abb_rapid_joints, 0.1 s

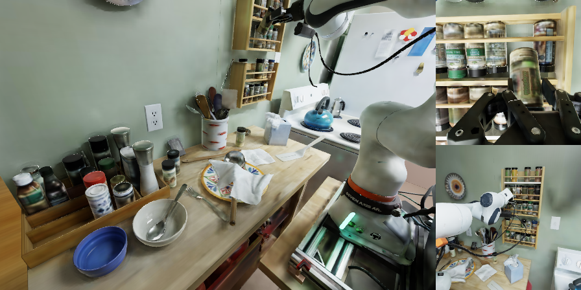R joints 36 -38 -52 -131 -12 182 -16, 587 -226 602, 97 -3 -22, 4 100 2, 47. Camera 19 633 469, 63 -62 -47, -68 -73 6
MoveAbsJ [36.4,-37.7,-51.6,-130.7,-11.6,181.9,-16.4], vmax, fine, tool0;
g_MoveTo 46.5;

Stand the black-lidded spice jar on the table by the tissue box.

MoveAbsJ [13.3,-35.6,-32.4,-134.1,-13.5,169.0,-4.5], vmax, fine, tool0;
g_MoveTo 6.3;
